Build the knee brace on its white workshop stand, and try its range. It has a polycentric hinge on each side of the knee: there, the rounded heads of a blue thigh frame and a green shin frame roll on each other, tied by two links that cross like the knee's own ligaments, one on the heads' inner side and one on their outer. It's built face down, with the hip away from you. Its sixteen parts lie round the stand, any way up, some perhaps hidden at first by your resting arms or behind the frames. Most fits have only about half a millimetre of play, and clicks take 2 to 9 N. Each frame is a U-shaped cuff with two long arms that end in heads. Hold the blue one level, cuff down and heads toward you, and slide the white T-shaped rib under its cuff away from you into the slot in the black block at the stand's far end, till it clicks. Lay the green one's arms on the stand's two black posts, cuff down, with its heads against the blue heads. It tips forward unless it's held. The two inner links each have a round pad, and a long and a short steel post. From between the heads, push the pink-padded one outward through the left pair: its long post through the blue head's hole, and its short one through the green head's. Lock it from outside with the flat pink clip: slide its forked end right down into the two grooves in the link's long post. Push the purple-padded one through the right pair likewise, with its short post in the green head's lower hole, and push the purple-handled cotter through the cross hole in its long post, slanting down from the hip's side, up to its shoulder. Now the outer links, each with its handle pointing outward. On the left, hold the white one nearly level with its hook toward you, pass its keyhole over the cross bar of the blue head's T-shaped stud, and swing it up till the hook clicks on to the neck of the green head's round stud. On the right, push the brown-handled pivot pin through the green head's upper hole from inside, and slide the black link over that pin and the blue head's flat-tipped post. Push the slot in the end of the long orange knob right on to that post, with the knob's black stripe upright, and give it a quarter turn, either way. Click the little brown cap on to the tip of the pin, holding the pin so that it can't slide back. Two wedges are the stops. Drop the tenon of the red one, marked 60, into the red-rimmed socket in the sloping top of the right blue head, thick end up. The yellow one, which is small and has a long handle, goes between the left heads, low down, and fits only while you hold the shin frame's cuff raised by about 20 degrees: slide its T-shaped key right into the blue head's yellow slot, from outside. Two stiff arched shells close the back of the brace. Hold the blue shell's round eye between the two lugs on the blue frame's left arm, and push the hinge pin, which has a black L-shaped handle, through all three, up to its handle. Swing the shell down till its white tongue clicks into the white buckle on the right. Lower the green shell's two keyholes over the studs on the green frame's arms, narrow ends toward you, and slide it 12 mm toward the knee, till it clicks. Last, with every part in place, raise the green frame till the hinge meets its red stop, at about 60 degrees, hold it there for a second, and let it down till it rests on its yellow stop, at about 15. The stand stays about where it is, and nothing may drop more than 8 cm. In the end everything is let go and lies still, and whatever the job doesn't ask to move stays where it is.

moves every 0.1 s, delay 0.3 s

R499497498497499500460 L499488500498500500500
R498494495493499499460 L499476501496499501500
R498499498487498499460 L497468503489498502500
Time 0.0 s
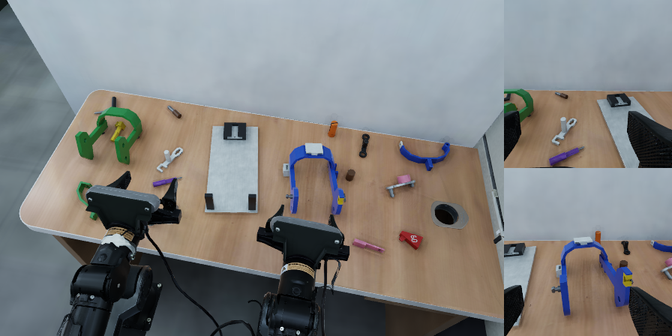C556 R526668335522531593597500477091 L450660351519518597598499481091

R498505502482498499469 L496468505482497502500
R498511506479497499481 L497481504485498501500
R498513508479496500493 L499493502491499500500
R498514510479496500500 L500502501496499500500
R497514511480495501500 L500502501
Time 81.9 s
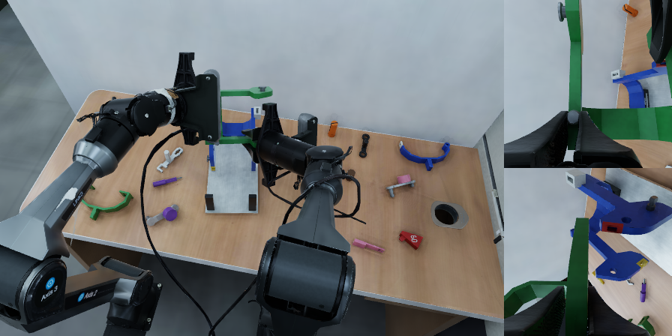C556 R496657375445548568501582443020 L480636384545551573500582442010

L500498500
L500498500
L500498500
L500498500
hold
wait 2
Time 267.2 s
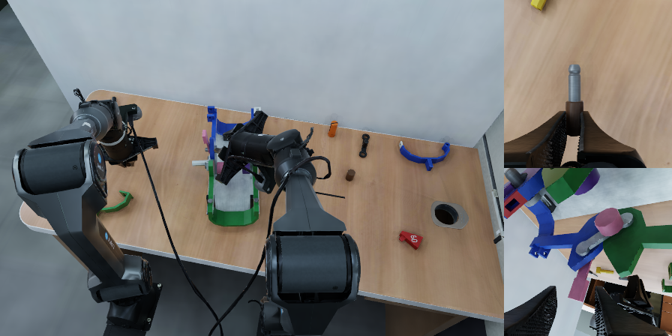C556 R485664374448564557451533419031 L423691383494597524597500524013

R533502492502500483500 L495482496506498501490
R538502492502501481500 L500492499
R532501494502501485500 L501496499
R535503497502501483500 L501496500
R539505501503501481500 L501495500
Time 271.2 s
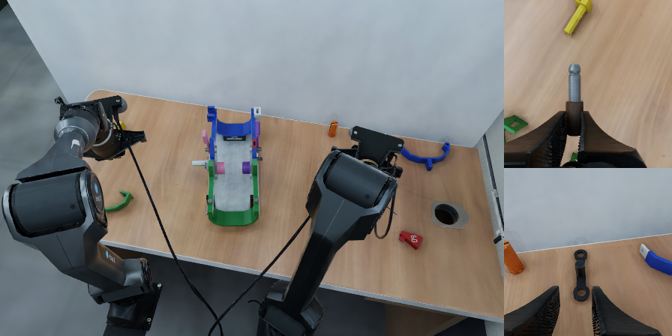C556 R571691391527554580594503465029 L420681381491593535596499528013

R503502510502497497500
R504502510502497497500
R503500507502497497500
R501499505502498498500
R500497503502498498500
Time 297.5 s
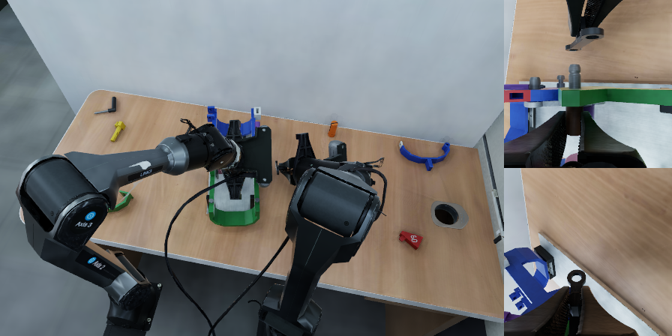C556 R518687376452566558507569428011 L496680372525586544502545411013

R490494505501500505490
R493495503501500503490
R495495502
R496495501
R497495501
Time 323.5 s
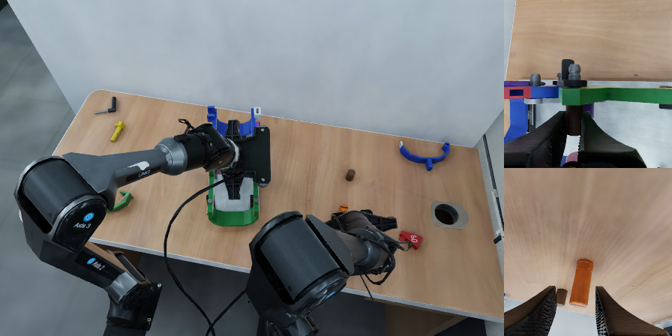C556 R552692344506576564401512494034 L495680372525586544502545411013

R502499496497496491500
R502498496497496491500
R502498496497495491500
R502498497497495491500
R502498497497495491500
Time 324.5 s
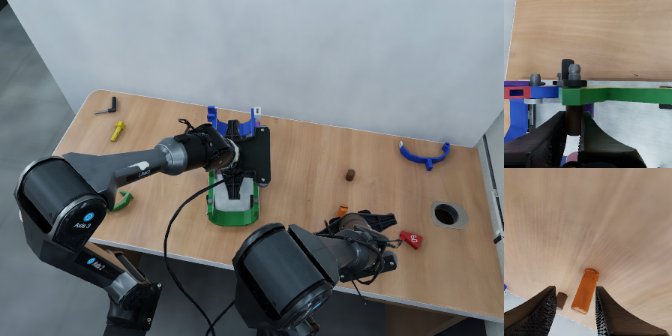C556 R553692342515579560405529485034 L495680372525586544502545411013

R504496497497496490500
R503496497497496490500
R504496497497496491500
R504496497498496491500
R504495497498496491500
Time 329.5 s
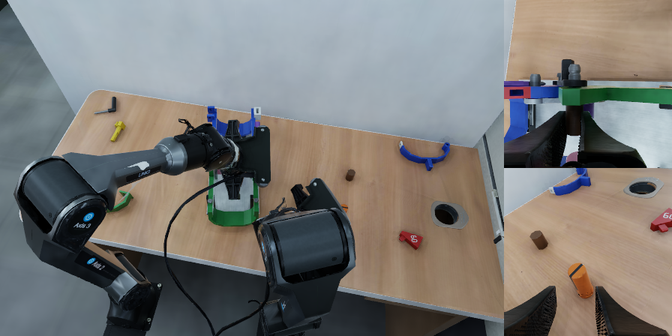C556 R546691347567556548549515414034 L495680372525586544502545411013

R502500499498500497500
hold
hold
hold
hold
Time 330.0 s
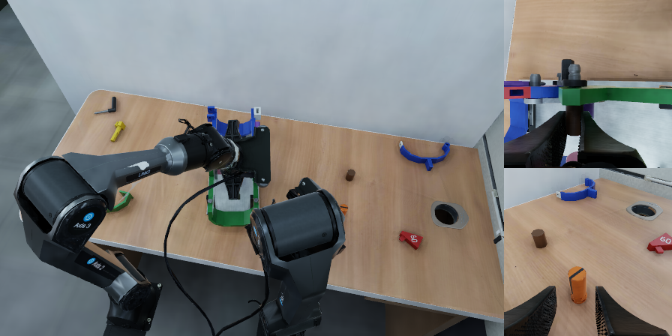C556 R547690347572551548556499417034 L495680372525586544502545411013

hold
hold
hold
R505503505
R510506509
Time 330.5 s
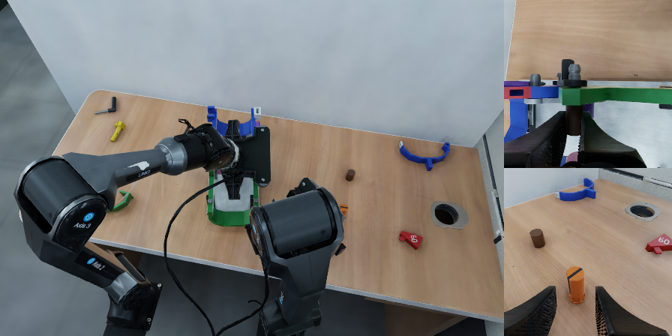C556 R547690346572550547555498417034 L495680372525586544502545411013

R508505509
R508505511
R507506510
R508507510
R504505508
R503505508
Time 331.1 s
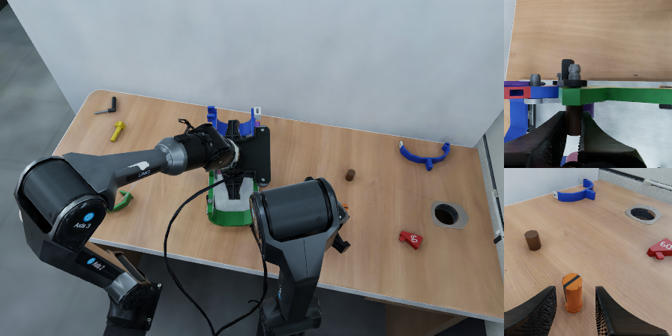C556 R550692348574549547555496417034 L495680372525586544502545411013

R504505507
R505506507
R505506508
R504506507
R502504506
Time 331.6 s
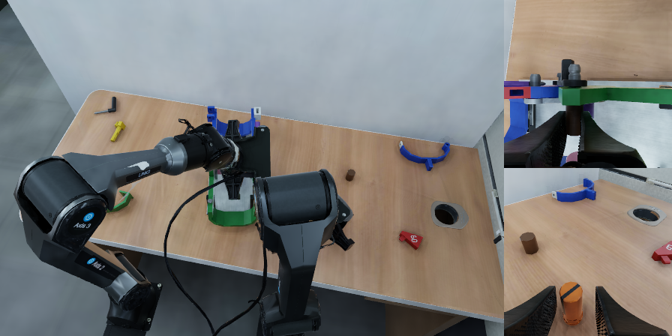C556 R553694350573549547556496417034 L495680372525586544502545411013

R501503504
R500502503
R500501503
R500501503
R500501503
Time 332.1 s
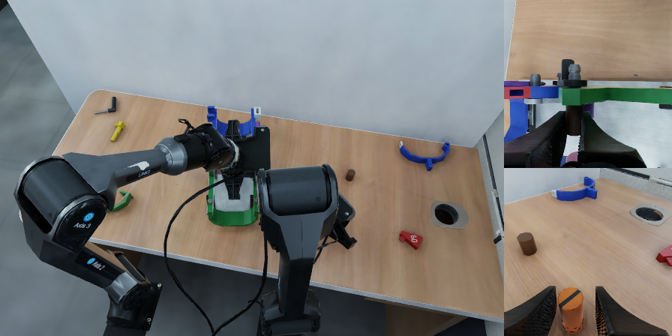C556 R554695351573549547556496417034 L495680372525586544502545411013

R499501502
hold
hold
hold
hold
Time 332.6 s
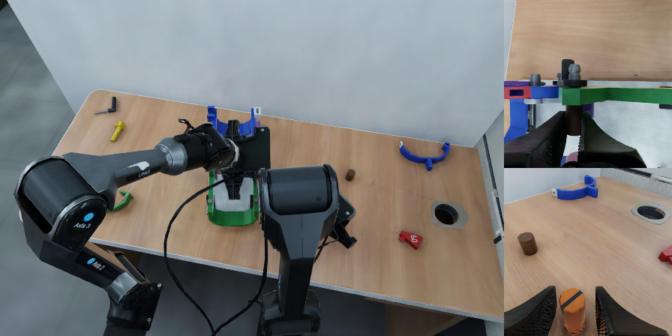C556 R554695352573550547556497417034 L495680372525586544502545411013

hold
R500499500501500500465
R500499500501500500465
R500500500500500500479
R501500500500500499483
R501500500500500499483
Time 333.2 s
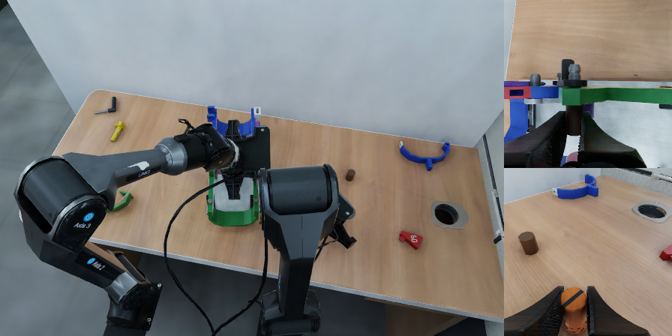C556 R554696352572550547556498417019 L495680372525586544502545411013

R501500500500501500483
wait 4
R501493499
R501486499
R500482500
R499482501
R498490504500499504490
R498497507500498507490
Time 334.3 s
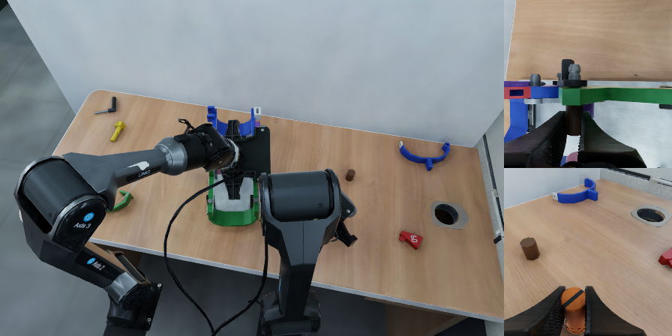C556 R555693352573550547555498417017 L495680372525586544502545411013

R498502509501498508490
R498503511501497509490
R498501513502497508490
R498500514502496508490
R498499514502495507490
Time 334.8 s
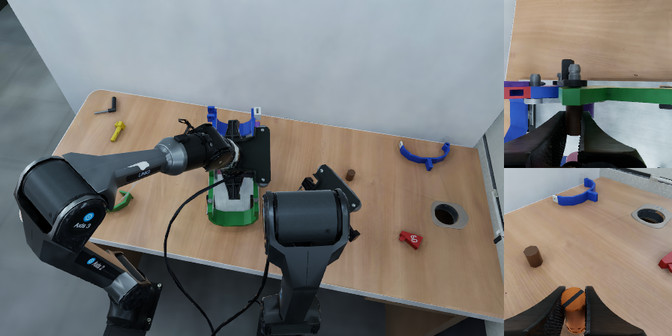C556 R555691354570554546554502416017 L495680372525586544502545411013

R498499513501495507490
R499498514502495507490
R499497514502495508490
R500495513502495508490
R500494513502495507490
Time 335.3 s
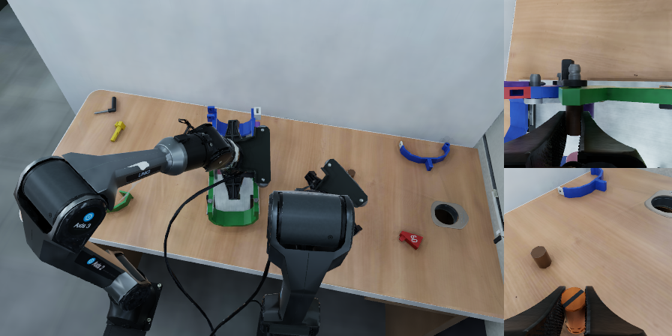C556 R556692358563561549555509417017 L495680372525586544502545411013

R501494513502494507490
R501493513502494507490
R502492512502494507490
R502490511502493506490
R504489509501493506490
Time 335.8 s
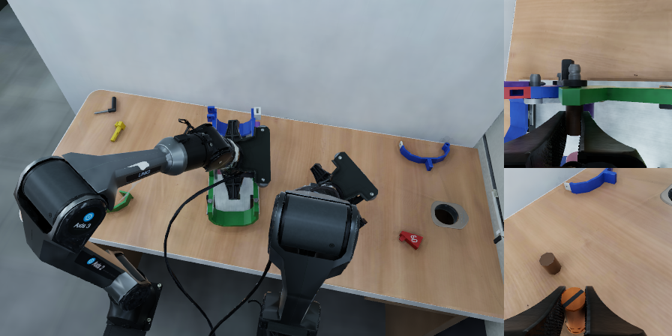C556 R557691362555566552556517419017 L495680372525586544502545411013

R505488509501493506490
R506486507501492506490
R506485505501493506490
R507484502501493506490
R508483501501493506490
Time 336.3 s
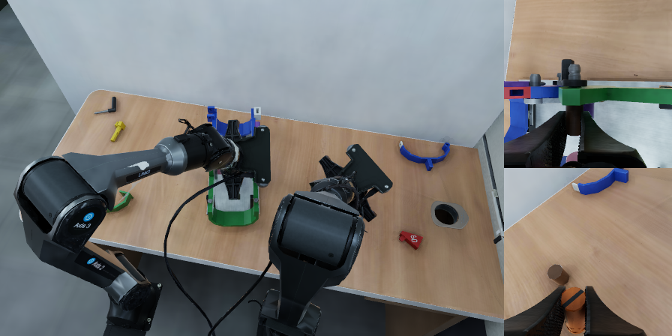C556 R561688365544570556559524423017 L495680372525586544502545411013

R503487501501494508490
R497491502500494509490
R487498504499495510490
R482504505498496511490
R478508507499497512490
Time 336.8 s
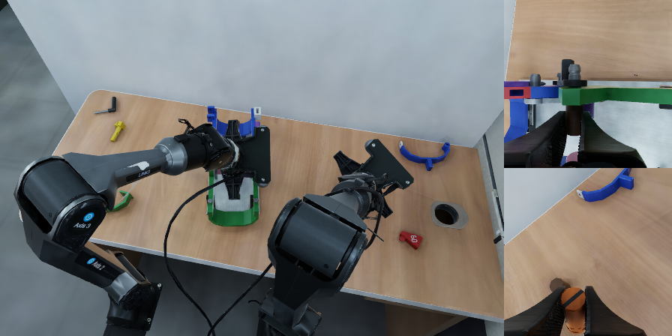C556 R565684365535572559561530427017 L495680372525586544502545411013

R476511509499497514490
R471513511499497517490
R467513512500497519490
R462513514500497521490
R458513515500497523490
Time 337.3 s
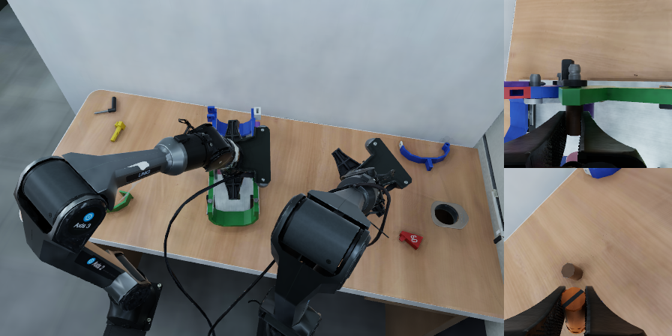C556 R560687367523578559557538427017 L495680372525586544502545411013

R456511517500497525490
R454509517501497526490
R454505517501497526490
R453503517502497526490
R454499517502497526490
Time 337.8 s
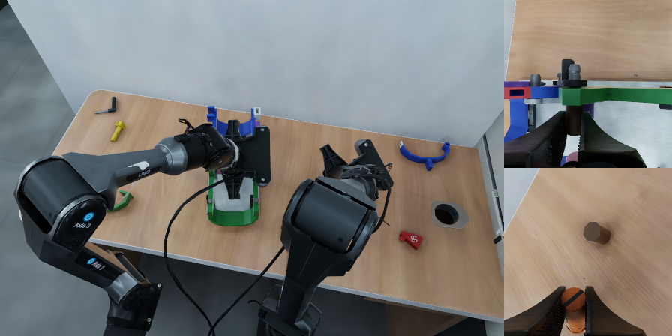C556 R547693372500581558545552427017 L495680372525586544502545411013

R454497517502497526490
R456494517502497525490
R459492516502498524490
R467492513502498519490
R472491511502498517490
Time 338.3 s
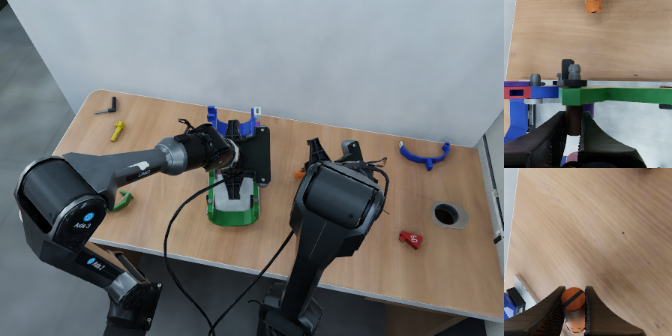C556 R532695378473576559525565428017 L495680372525586544502545411013

R475491509503498514490
R477491508502498513490
R479491507502498511490
R482491506502498509490
R483492505502498508490
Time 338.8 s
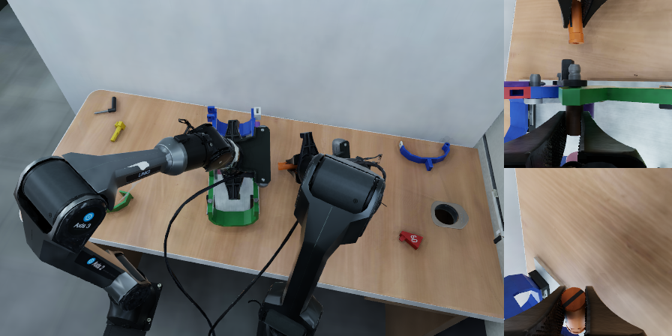C556 R523694382458567560510570429017 L495680372525586544502545411013

R483493504502498507490
R482493503502498507490
R483493503502497506490
R485494501502497505490
R488494500502497503490
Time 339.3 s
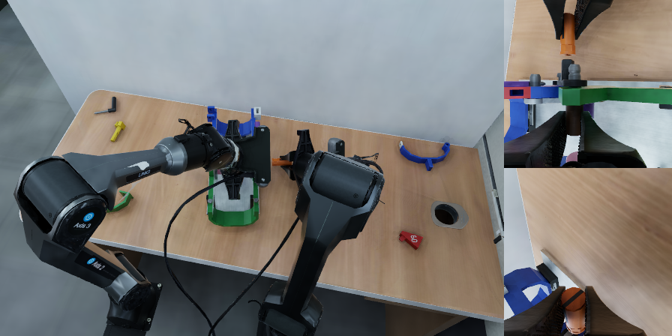C556 R519693384453563561503571429017 L495680372525586544502545411013

R489494500502497503490
R490495499501497502490
R490495499501497502490
R490495499501497503490
R492495499501498502490
